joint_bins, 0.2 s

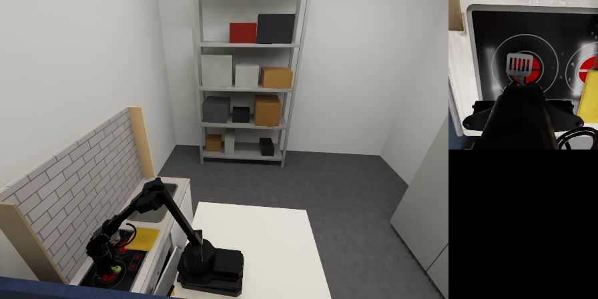R joints 11 20 22 0 47 8, 312 59 46, -1 -1 -100, 4 -100 1, 17. Camera -149 466 806, 11 -86 -50, -99 -13 0

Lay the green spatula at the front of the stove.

134 117 149 130 120 107 0
